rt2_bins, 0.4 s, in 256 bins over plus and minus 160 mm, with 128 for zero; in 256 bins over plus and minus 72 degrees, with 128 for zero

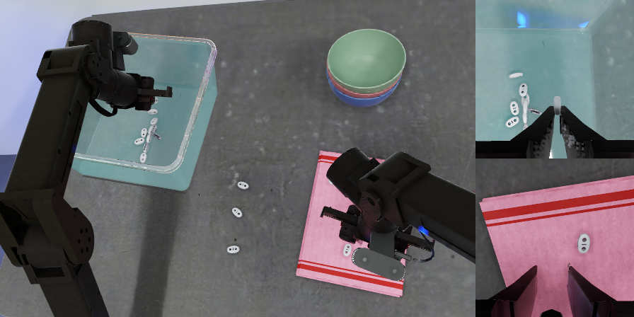R 259 -97 57, 1 2 -100, 34 94 2, 25. L 509 310 141, 41 -17 -90, -18 -98 10, 5. Camera 2 -7 844, 47 17 -87, 7 -99 -15

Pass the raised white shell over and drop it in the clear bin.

0 128 128 129 128 128 127 179 152 150 70 136 132 130 255
